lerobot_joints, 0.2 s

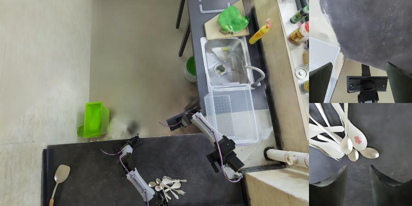R joints 14 104 93 -59 6 16, 379 -143 138, 36 -1 -93, -5 -100 0, 36. L joints 12 86 110 -86 5 9, 278 280 296, 47 0 -88, 3 -100 1, 87. Camera -5 -1 1348, -16 7 -99, 41 91 0
{"right_j1.pos": 13.7, "right_j2.pos": 103.8, "right_j3.pos": 93.1, "right_j4.pos": -58.8, "right_j5.pos": 5.6, "right_j6.pos": 16.0, "right_grip.pos": 42, "left_j1.pos": 11.7, "left_j2.pos": 85.8, "left_j3.pos": 110.1, "left_j4.pos": -86.5, "left_j5.pos": 5.4, "left_j6.pos": 9.2, "left_grip.pos": 100}

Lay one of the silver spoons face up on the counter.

{"right_j1.pos": 15.5, "right_j2.pos": 107.6, "right_j3.pos": 95.0, "right_j4.pos": -56.3, "right_j5.pos": 7.0, "right_j6.pos": 19.1, "right_grip.pos": 41, "left_j1.pos": 11.7, "left_j2.pos": 85.8, "left_j3.pos": 110.1, "left_j4.pos": -86.5, "left_j5.pos": 5.4, "left_j6.pos": 9.2, "left_grip.pos": 100}
